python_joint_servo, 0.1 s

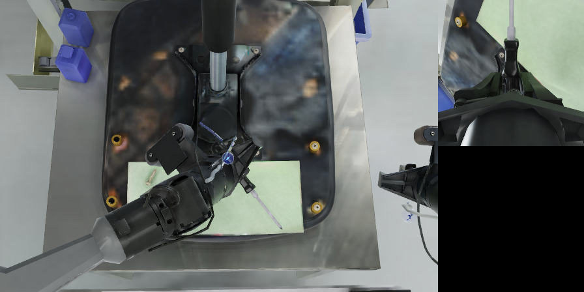R joints -7 55 -42 2 54 -2, 225 -322 127, 48 -6 -88, 12 99 1, 23. L joints -60 89 -72 17 49 -105, 239 -18 137, 44 -31 -85, -48 71 -51, 21. Camera 27 3 919, 30 0 -95, -2 -100 0
right.servo_j([-0.123, 0.956, -0.741, 0.034, 0.939, -0.037])
right.gripper.move(0.023)
left.servo_j([-1.044, 1.560, -1.249, 0.300, 0.855, -1.831])
left.gripper.move(0.021)

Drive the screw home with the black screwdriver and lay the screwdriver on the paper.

right.gripper.move(0.024)
left.servo_j([-1.012, 1.608, -1.297, 0.294, 1.003, -1.894])
left.gripper.move(0.000)
